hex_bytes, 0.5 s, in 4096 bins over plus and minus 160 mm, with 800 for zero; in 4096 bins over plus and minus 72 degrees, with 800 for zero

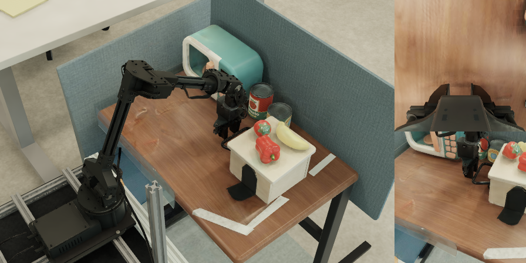R 80 941 932, -2 100 1, 75 1 66, 31. Camera 981, 0 71 70, 100 0 0

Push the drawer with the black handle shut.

8F680B7AC8018017F768C
